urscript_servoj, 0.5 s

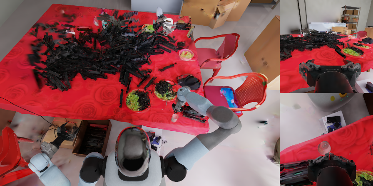R joints -101 -45 50 97 9 32 -50, 450 -341 107, 0 -1 -100, 49 87 -1, 4. L joints 91 -71 -102 -117 -27 30 76, 298 447 213, 89 -37 -27, -38 -92 0, 104. Camera -90 -8 1246, 55 -2 -84, 0 -100 3
servoj([-1.7646, -0.7909, 0.8727, 1.6926, 0.1599, 0.5534, -0.8656]) # right
rq_move(245) # right
servoj([1.5952, -1.2362, -1.7771, -2.0499, -0.4674, 0.5286, 1.3200]) # left
rq_move(0) # left

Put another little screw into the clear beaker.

servoj([-1.7044, -0.7079, 0.8441, 1.7691, 0.1171, 0.5279, -0.8930]) # right
rq_move(253) # right
